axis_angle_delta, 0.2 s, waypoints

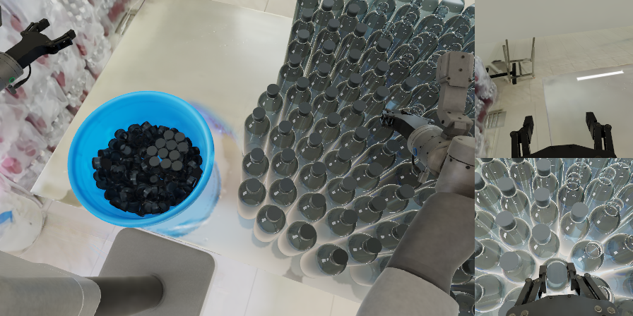R 559 -579 242, 72 11 -69, 15 -99 0, 27. L 574 222 231, 97 -15 -21, -15 -99 0, 72. Camera 169 -362 799, 34 12 -93, 29 -96 -1

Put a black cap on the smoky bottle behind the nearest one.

right position: 0.2 0.0 0.1; rotation: -0.17 0.98 0.03 3.4; gripper: 1.5
